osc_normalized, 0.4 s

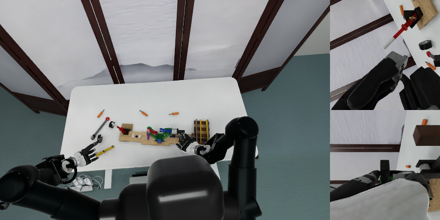R 390 -97 126, 92 40 -2, -1 -1 -100, 12, tips -18 143 184, -14 175 188, -25 143 149, -46 148 144, -68 151 138. L 342 343 170, 87 -48 -10, 11 40 -91, 21, tips 44 120 189, 45 182 194, 49 130 149, 69 135 140, 89 138 130. Camera -7 12 1143, 47 -3 -88, -7 -100 0

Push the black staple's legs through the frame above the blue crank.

[0.000, 0.004, -0.002, 0.000, 0.000, -0.001, 1.00, 0.000, 0.000, 0.000, 0.000, 0.000, 0.000, 0.000, 0.000, 0.000, 0.000, 0.000, 0.000, 0.000, 0.000, 0.000, 0.000, 0.000, 0.000, 0.000, 0.000, 0.000, 0.45, 0.000, 0.000, 0.000, 0.000, 0.000, 0.000, 0.000, 0.000, 0.000, 0.000, 0.000, 0.000, 0.000, 0.000, 0.000]
